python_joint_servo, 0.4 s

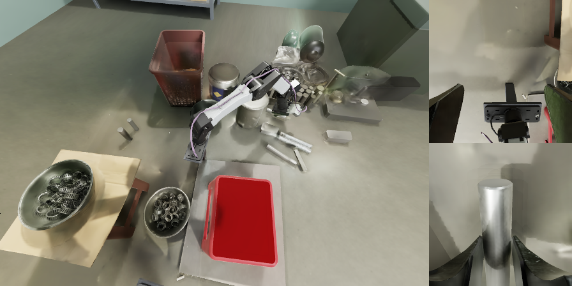R joints -134 165 123 -28 12 63, -400 -715 40, -38 -11 -92, 29 93 -23, 29. L joints 11 85 110 -88 5 9, 270 351 510, 46 -1 -89, 0 -100 1, 87. Camera -150 0 811, 11 -46 -88, -97 -24 0
right.servo_j([-2.345, 2.873, 2.151, -0.491, 0.203, 1.102])
right.gripper.move(0.029)
left.servo_j([0.193, 1.483, 1.911, -1.529, 0.095, 0.162])
left.gripper.move(0.087)

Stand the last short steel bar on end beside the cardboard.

right.servo_j([-2.352, 2.779, 2.162, -0.474, 0.199, 1.094])
right.gripper.move(0.013)
